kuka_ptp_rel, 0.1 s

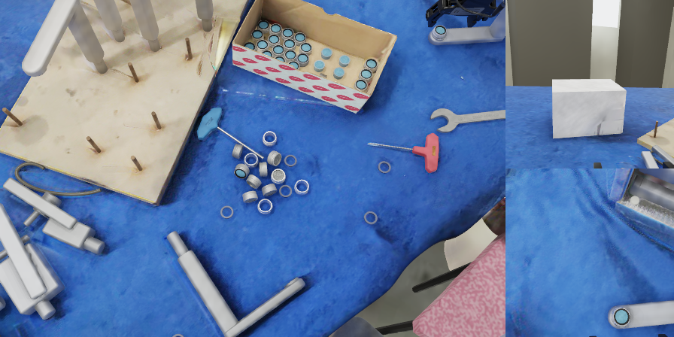R joints 28 44 -106 -57 -96 -83 213, 345 -580 87, 18 -18 -97, -71 -70 -1, 61. L joints -2 -111 39 120 109 78 -150, 425 333 203, 93 -25 -27, -25 -97 4, 63. Camera 216 35 742, 26 -26 -93, -71 -70 0

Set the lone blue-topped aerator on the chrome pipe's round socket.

R: PTP_REL {A1 0.32, A2 0.32, A3 -0.26, A4 0.47, A5 -0.19, A6 0.08, A7 -0.13}
R: GRIP(62.8)
